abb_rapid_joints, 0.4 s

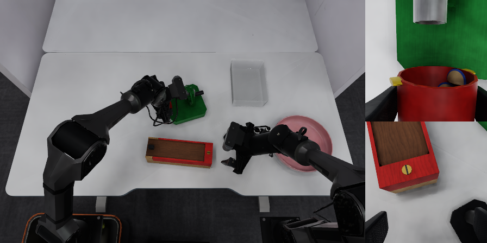R joints 15 90 -35 48 32 -97, 249 -152 87, 16 47 -87, 94 -33 0, 86. L joints -29 125 -89 10 41 35, 429 68 73, 33 -7 -94, -91 -30 -30, 69. Camera -4 -4 876, 41 0 -91, 0 -100 0
T_ROB_R: MoveAbsJ [14.7,90.1,-35.4,47.7,31.8,-97.1], vmax, fine, tool0;
T_ROB_R: g_MoveTo 85.7;
T_ROB_L: MoveAbsJ [-29.2,124.5,-89.0,9.8,41.0,35.3], vmax, fine, tool0;
T_ROB_L: g_MoveTo 68.9;

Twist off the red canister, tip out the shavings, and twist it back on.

T_ROB_R: g_MoveTo 86.3;
T_ROB_L: MoveAbsJ [-29.2,123.6,-88.3,9.2,40.3,35.5], vmax, fine, tool0;
T_ROB_L: g_MoveTo 58.5;
